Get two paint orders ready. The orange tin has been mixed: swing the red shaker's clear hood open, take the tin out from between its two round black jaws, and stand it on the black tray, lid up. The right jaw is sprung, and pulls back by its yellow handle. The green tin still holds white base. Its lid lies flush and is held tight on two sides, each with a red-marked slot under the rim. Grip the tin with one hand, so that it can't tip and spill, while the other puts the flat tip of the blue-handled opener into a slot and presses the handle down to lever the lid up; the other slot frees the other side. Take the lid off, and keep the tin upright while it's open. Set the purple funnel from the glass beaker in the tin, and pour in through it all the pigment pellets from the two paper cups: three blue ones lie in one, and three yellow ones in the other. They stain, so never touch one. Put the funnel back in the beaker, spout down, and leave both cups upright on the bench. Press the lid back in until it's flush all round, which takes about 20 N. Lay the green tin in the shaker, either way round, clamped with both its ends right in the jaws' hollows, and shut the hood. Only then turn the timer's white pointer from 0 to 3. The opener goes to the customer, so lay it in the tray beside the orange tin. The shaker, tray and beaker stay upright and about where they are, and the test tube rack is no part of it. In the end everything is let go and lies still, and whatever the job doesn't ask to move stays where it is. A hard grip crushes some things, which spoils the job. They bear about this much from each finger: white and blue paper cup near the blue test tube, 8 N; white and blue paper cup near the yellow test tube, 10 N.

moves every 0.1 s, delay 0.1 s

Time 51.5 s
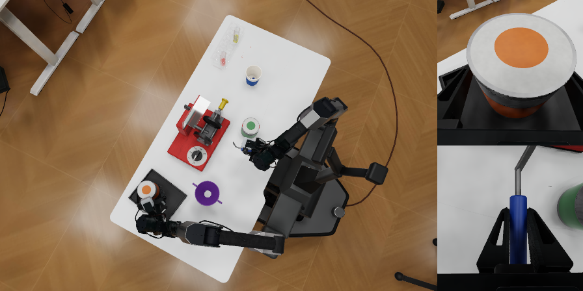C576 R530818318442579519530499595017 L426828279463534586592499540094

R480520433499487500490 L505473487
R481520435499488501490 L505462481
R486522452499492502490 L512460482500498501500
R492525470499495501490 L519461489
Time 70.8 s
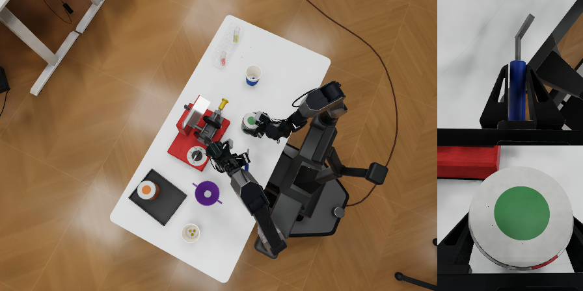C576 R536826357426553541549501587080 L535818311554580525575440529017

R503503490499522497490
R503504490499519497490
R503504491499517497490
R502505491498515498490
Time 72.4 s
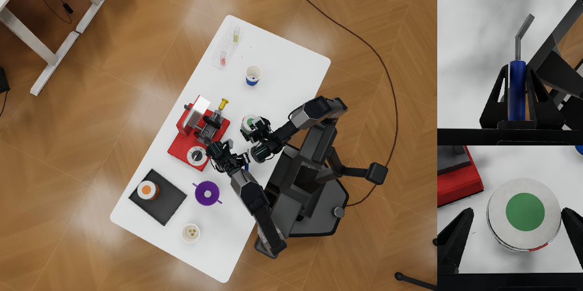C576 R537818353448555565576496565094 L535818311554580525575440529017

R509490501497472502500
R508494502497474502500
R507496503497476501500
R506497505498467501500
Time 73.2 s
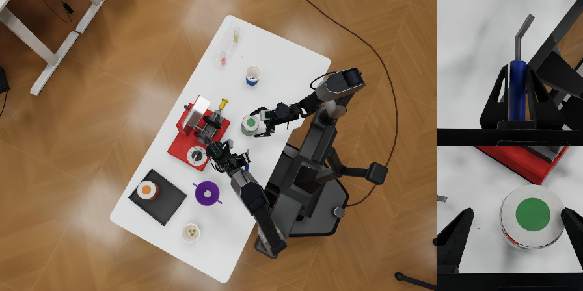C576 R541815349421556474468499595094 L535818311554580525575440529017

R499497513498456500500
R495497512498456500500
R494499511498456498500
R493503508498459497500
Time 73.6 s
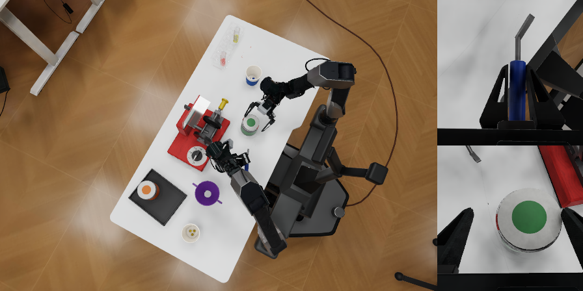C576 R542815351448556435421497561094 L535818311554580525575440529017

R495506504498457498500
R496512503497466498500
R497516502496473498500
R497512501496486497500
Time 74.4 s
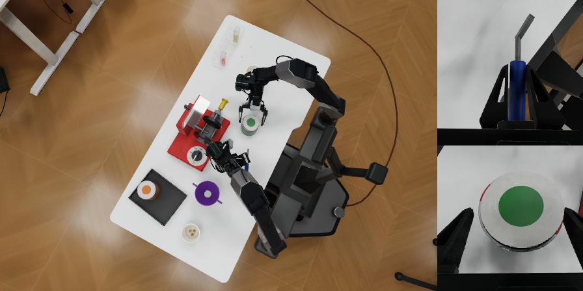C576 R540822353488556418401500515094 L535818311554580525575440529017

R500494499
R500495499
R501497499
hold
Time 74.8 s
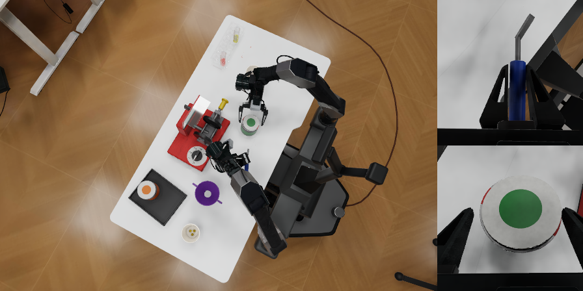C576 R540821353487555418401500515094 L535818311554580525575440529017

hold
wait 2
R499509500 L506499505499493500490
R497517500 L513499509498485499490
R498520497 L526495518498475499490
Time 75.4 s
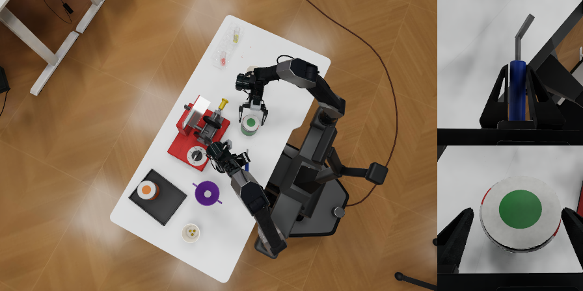C576 R540822353487555418401499515094 L536819312552581528569441541017

R499520493 L536492524497467498490
R500513493 L544489529498466499490
R500508494 L547489533499465500490
R500505495501499500487 L553489536499466501490
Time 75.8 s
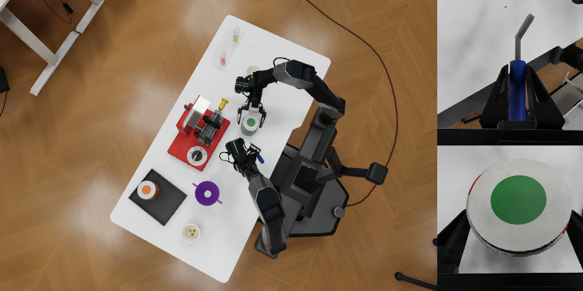C576 R539827352486555418401500517094 L546818322536582544539444573017

R500503497501499500487 L557490535499467500490
R500502498500499500479 L547491530500476500490
R500502499500499500486 L534493524500485500490
R500503499500499500489 L511495519500492500490
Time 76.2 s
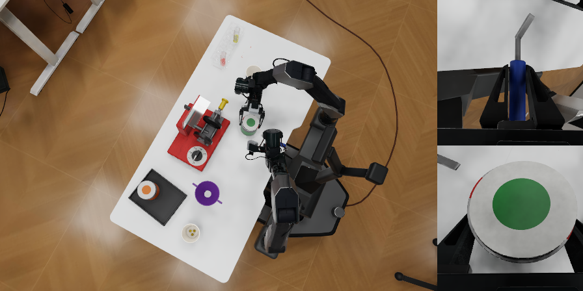C576 R539827351486555418401500516080 L564815335511584553500447585017

R500503499500499500489 L497498513
R500502499500500500489 L490498511
R500502499 L486498511
L492498508
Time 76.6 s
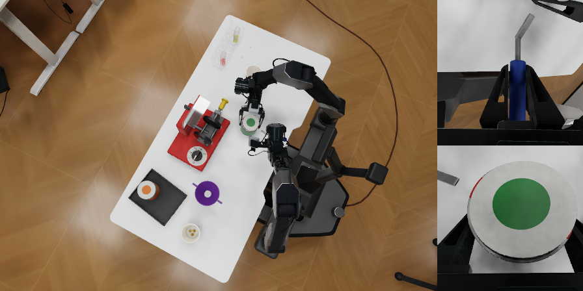C576 R539827351486555417401500516080 L562815339510585552500448585017

L497498504
L501498501
L501498501
L501498501
L500498501
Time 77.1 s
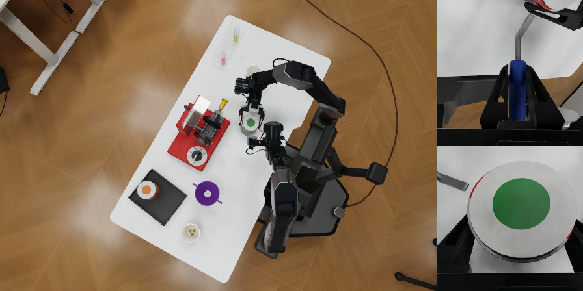C576 R539827351486555417401500516080 L561814340510585552500447585017

L500498501
hold
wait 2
L497500501
L495500502
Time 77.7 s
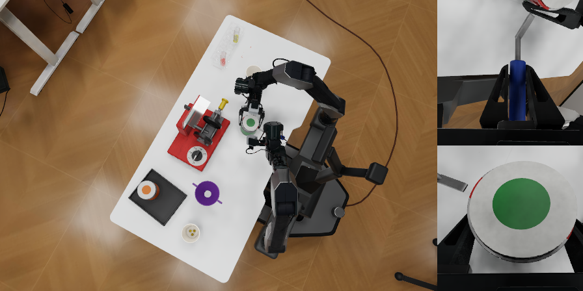C576 R539827351486555417401500516080 L561814340511584553500447585017

L493500504
L493501504
L494501504
L494501503
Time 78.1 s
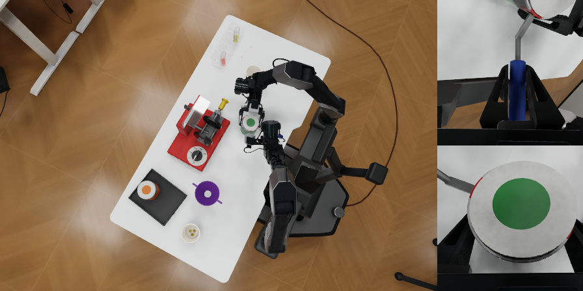C576 R539827351486555417401500516080 L558814342511584553500447585017

L495502504
L494502504
L494502504
L496501502
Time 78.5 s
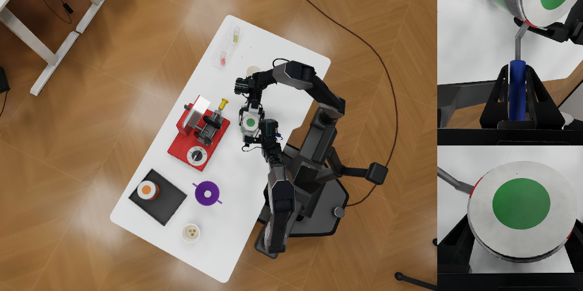C576 R539827351486555417401500516080 L556814343511584553500447585017

L498501501
hold
hold
L500503499502500503490
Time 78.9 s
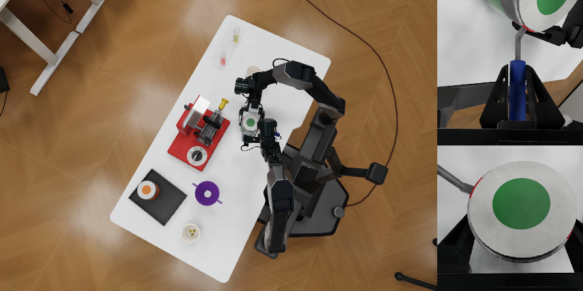C576 R539827351486555417401500516080 L556814343510584553500447585017

L501504499504500507490
L503506497507500512490
L506507497510500515490
L507509496511501516490
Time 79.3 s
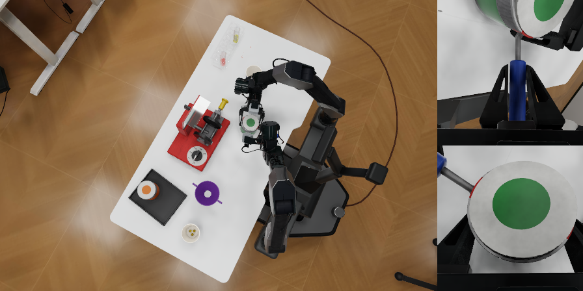C576 R539827351486555417401500516080 L555815344500580560505441580017

L506509496510501516490
L505510496510500516490
L505511496510500516490
L505509496506501511490
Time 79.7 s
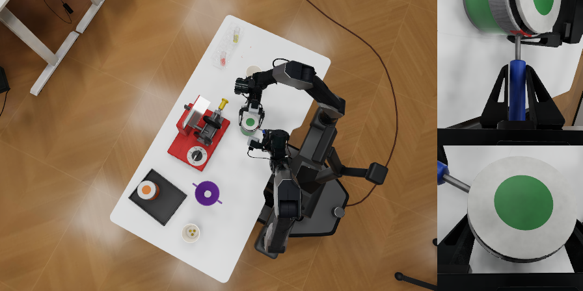C576 R539827351486555417401500516080 L555818343480566573523431568017

L505507497503501506490
L504504497500500501490
L505502497498500498490
L506501496497500496490
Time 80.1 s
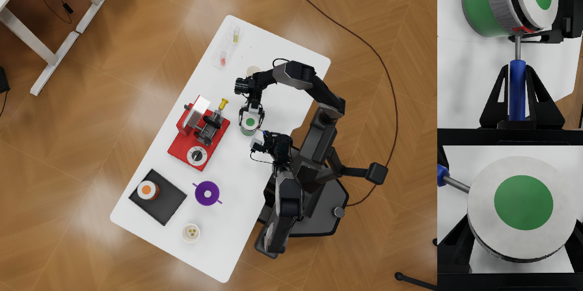C576 R539827351486555417401500516080 L556819343478563575526430567017

L507501495496501495490
L513501492493501491490
L518500488491500487490
L524496485488500483490
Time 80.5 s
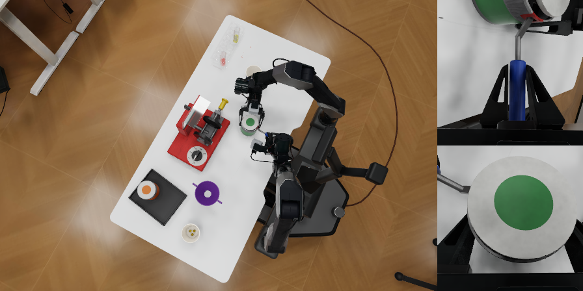C576 R539827351486555417401500516080 L560821339487572568516434573017

L527490484487501480490
L517487492494501488490
L506491499
L502498500
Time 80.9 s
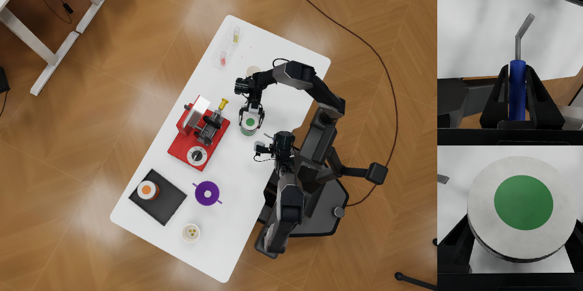C576 R539827351486555417401500516080 L566818335501581559505441580017

hold
L502499500
hold
hold
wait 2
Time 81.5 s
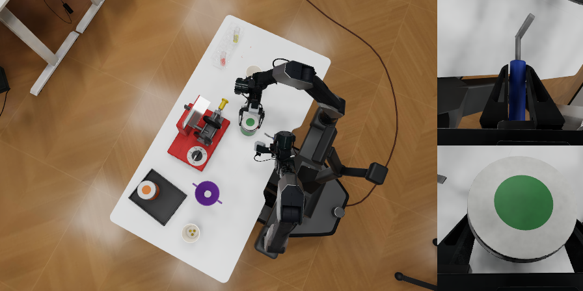C576 R539827351486555417401500516080 L567818335501581559505441580017

hold
hold
R501501500501499500514 L489495495500502502490
L479491489499504504490
R500500500500500499512 L458484480499506507490
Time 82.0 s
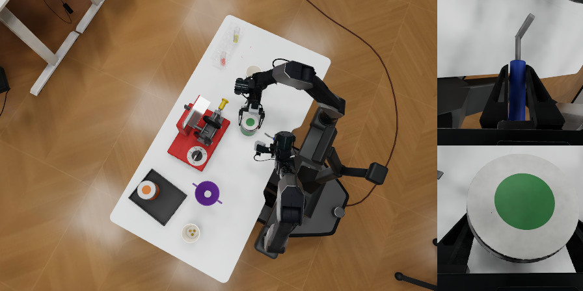C576 R539829351487556418401500515091 L565816334501581559511441580017

R500497501 L445480474499509509490
R500489502 L437477471499508509490
R500481504 L437477471499507509490
R499468506 L438477471499507509490
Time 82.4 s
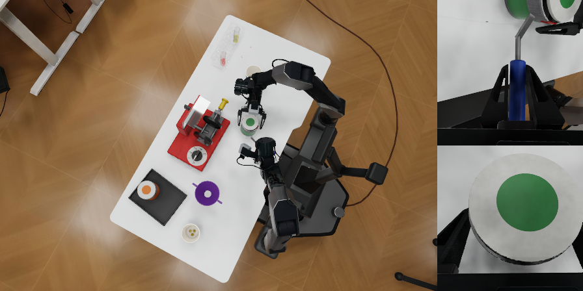C576 R539827351488556418401501515094 L547810325500582557529445578017

R499459508500501501500 L438476471499508509490
R498467507502515499500 L438477470500508509490
R496478506505527497500 L437478470500508510490
R501486502505534499500 L437481468501509511490
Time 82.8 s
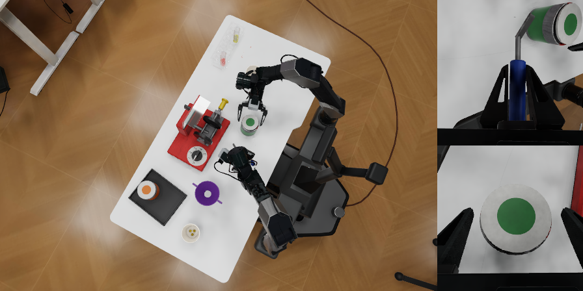C576 R538815353475559423406505534094 L522800312498583556552453571017

R501491500504538500500 L437483468502510512490
R503493497501539504500 L437488466501510512490
R504493495500538509500 L438490465502511512490
R505493494499538510500 L438497465502511512490
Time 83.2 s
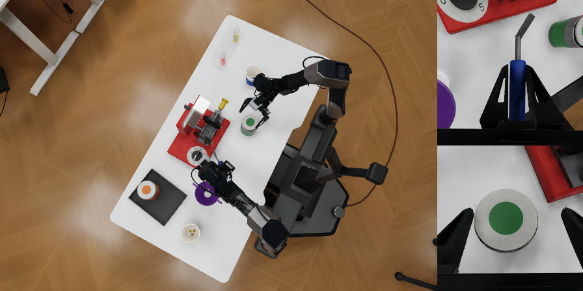C576 R535813355440560448436503577094 L503794301495580560571461558017

R506494493499538510500 L439503466502510512490
R506493492499537509500 L441514469502510511490
R507493491499536508500 L443521470502510510490
R505496490500530506500 L446532472502509509490
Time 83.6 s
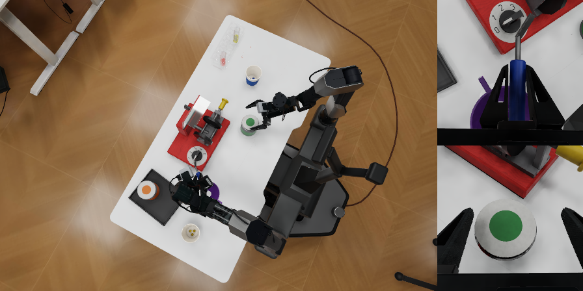C576 R536810356413549499499499600094 L479796289492576564589476539017

R503500489500524505500 L447539473502508509490
R501511492500512502500 L448544474501508509490
R500518494 L448545475501508509490
R501514499 L450545476502508508490
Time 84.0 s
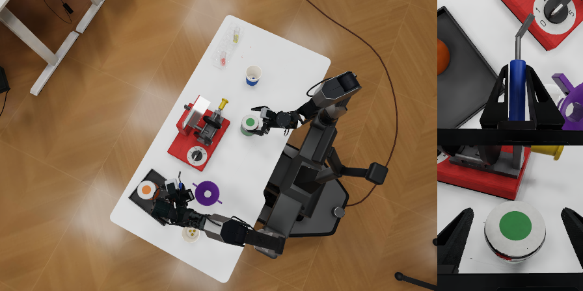C576 R537812354412545518520500598094 L459811280491573567596489524017

R501507500 L452545477502508508490
L466543482501505505490
L478540488501502502490
L491534494
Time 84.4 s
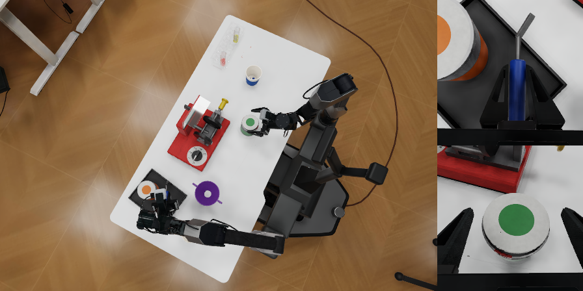C576 R537814354413546518520499598094 L447825274491572569599497516017

L496530497
L500522497
L500517497
L500510497500500500520
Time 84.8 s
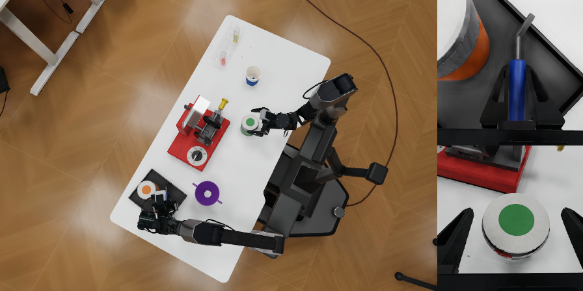C576 R537814354413546518520499598094 L445834274491571570599498515017

L500505497500500500520
L499503497500500500516
L499502498
L500502497
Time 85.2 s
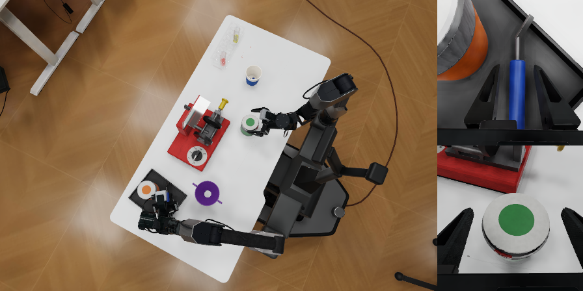C576 R537814354413546518520499598094 L445836273491571570599498515035

L500503497
L499502498
L499501499
hold
hold
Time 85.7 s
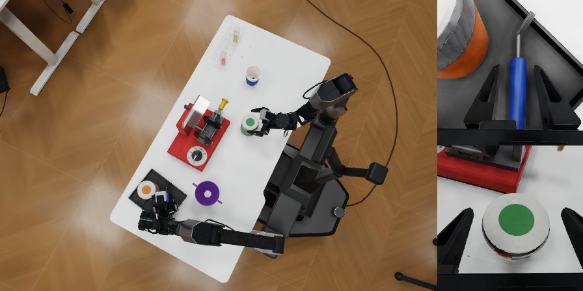C576 R537814354413546518520499598094 L445836273491571570599498515036

hold
R500504500500501500500 L500493498
R500508500 L500485497
R500509499500501501500 L500471494
R501509500 L500459493
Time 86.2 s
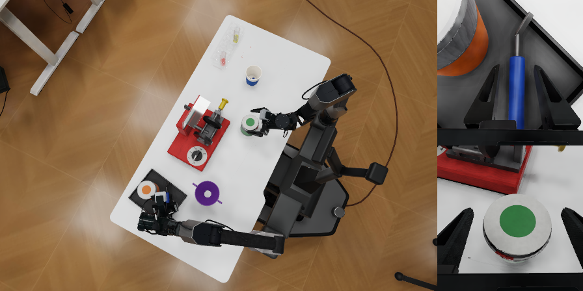C576 R536815354412545518520500598094 L445834272492571569599497515036

R501505499500500499471 L511451492501496502500
R501502499500500499471 L523449491502493502500
R500501500500500500483 L537448489502492502500
R500501500500500500492 L542449488503490503500
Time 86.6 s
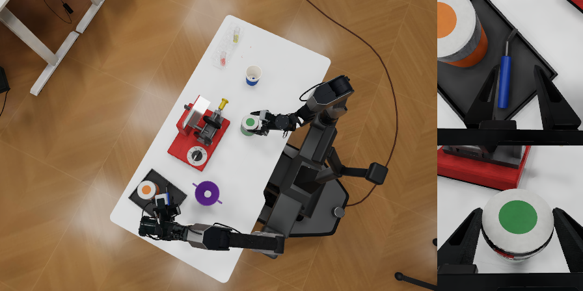C576 R537817354413545519521500598074 L453814268485570570597498523036

R500500500500500500492 L549457489503489503500
R500500500500500500492 L554464490502488503500
L560475492502487503500
L563482493503486504500
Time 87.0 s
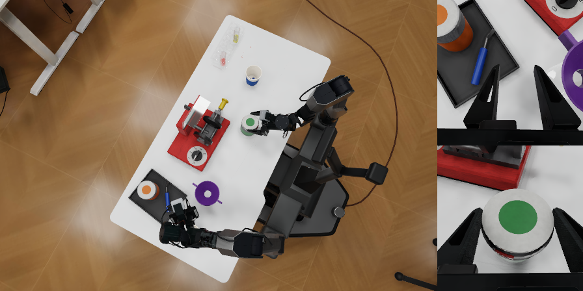C576 R537817354413545519521500598074 L469801265473567570593499537036

L567490493504484505500
L569495494504482505500
L570501493505479506500
L569504492507477508500
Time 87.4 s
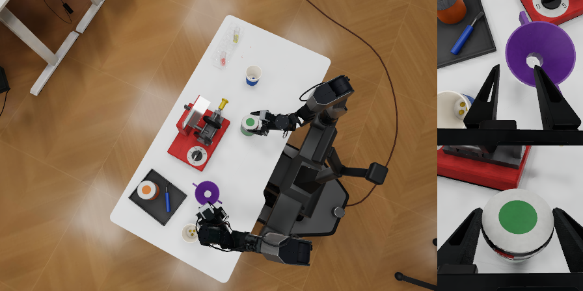C576 R537817354413545519521500598074 L495797260448560560576500566036

L561508495507479508500
L553510498507481507500
L527513509504492504500
L504515517502501503500
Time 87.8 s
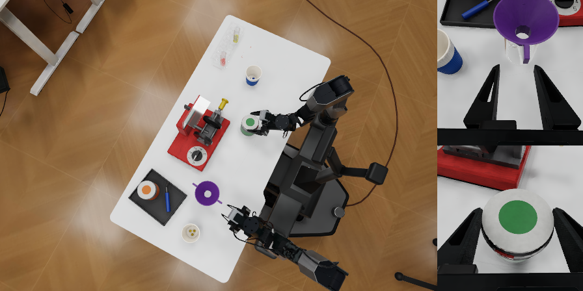C576 R537817354413545519521500598074 L513801259427550547554499584036

L495513511
L499509503
hold
hold
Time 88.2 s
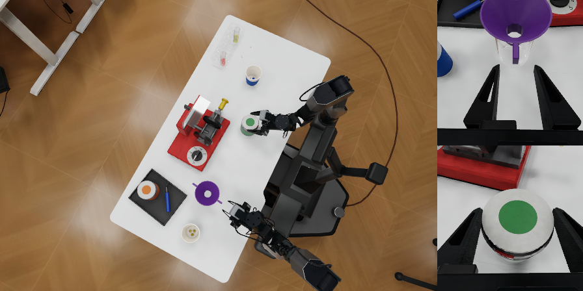C576 R537817354413545519521500598073 L511804261427550547554500584036

hold
R500495500 L495504504
R500490500 L488508508
R500480499 L486513509
R499471499 L486514507
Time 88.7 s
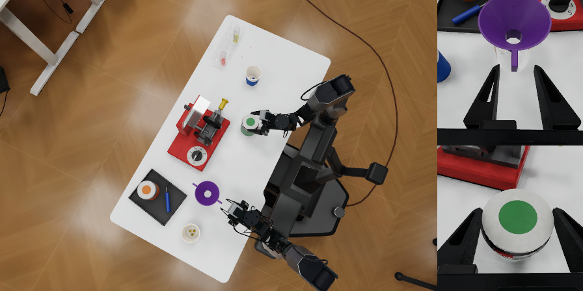C576 R537815354414547519521498598073 L508805264427549548554500584036

R499470499 L490511505499500499494
R499475499 L493508503499500499494
R499487499 L497505501500500499466
R499494500 L499503500500500499469
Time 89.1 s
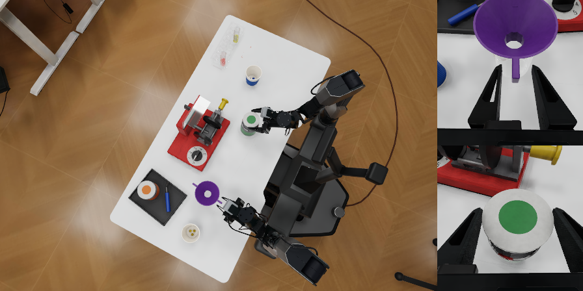C576 R537806353413545519521500598073 L505808266427549548555500584017

R500498500 L500502499500500499484
L500501500500500500493
R500498500 L500501500500500500493
R500498500 L500501500499500500493
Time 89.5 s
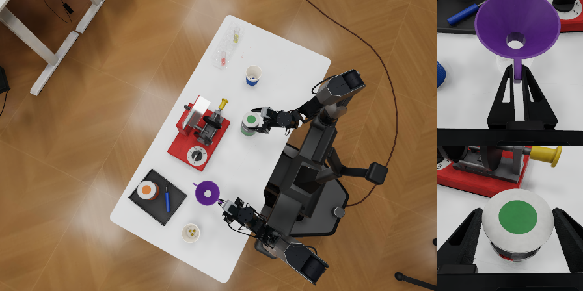C576 R537806353413545519521500598073 L505808266427549548555500584008

R500498500
hold
hold
hold
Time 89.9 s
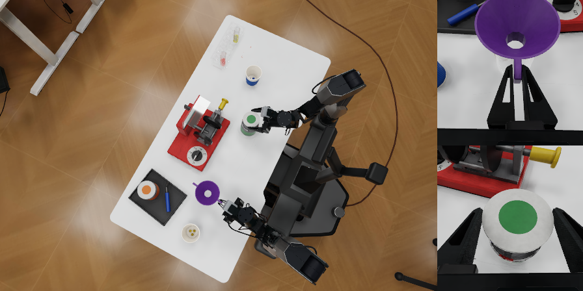C576 R537806354413545519521500598073 L505808266427549548555500584008

hold
R507500509501492500490 L500498500
R514501519501484500490 L499494500
R528506538501474499490 L500489500
R537511548502465499490 L499484500
R543523551501466500490 L499471501
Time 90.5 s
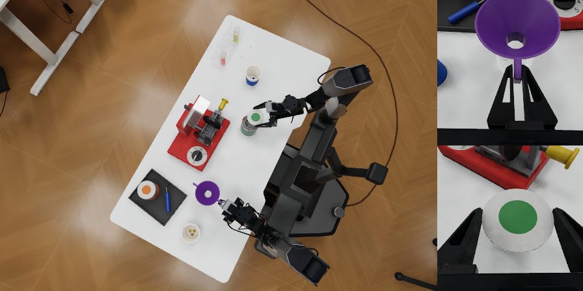C576 R546808359414546480477498597073 L505807265429553546555501584008

R544534547499466501490 L498460502503500502493
R536533539497476501490 L499459506504502503493
R526527532495487500490 L501468509503503503493
R521519523496488501490 L502475510502504502493
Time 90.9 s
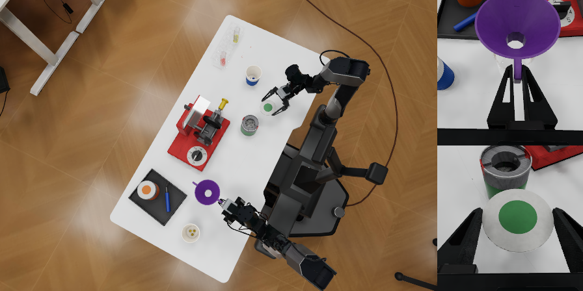C576 R560817372426542447440496580073 L505797266430553547556500583008

R518516520496488502490 L503475511503505502493
R510521515496494500490 L511482533503517503493
R503526509496500498490 L519491555503528503493
R501527502 L523498566502533501493
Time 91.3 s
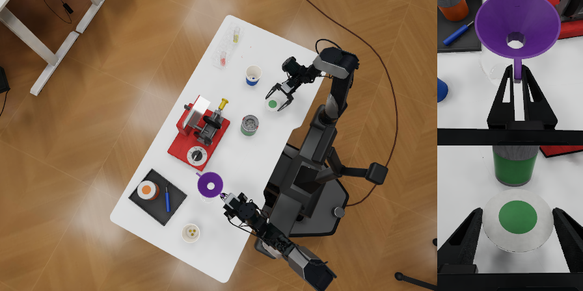C576 R564825377432539438431496572073 L510792277440551562572500569008

R502526500 L524501566501533500493
R503520500 L523499566502532500493
R503514500 L523499566502532500493
R502507500499500500522 L523499566502532501493
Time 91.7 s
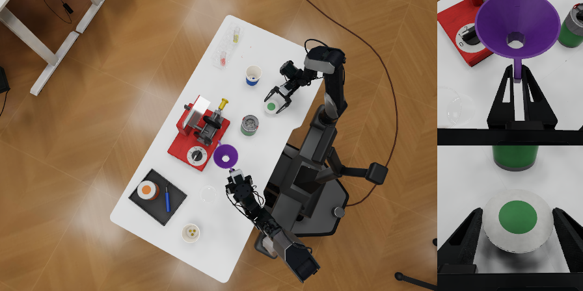C576 R565832377433539437431498572073 L518794299470552580593499536008

R501503500499500500522 L523499566502532501493
R503494502500500500515 L523499565502532500493
R504486503 L523499565502531499493
R502476512500507500500 L520503558502528500493
